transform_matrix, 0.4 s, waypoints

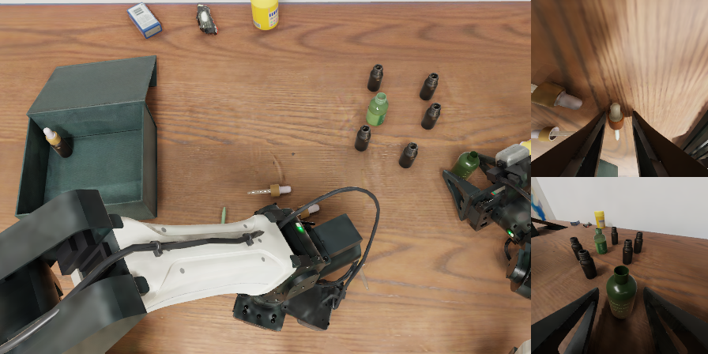R 360 -277 33, 84 48 -25, 50 -87 -1, 59. L 144 47 16, 2 19 -98, -97 22 2, 35. Camera 6 -4 711, 44 7 -90, 5 -100 -5
right matrix: 0.216 0.497 0.840 0.360 0.115 -0.867 0.484 -0.277 0.969 -0.008 -0.245 0.033; gripper: 0.059
left matrix: -0.224 -0.974 0.024 0.144 -0.956 0.225 0.187 0.047 -0.188 0.019 -0.982 0.016; gripper: 0.035

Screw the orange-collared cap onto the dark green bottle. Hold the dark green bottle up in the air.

right matrix: 0.224 0.500 0.836 0.362 0.114 -0.866 0.487 -0.276 0.968 -0.014 -0.251 0.030; gripper: 0.060
left matrix: -0.224 -0.974 0.024 0.144 -0.956 0.225 0.187 0.046 -0.188 0.019 -0.982 0.015; gripper: 0.033
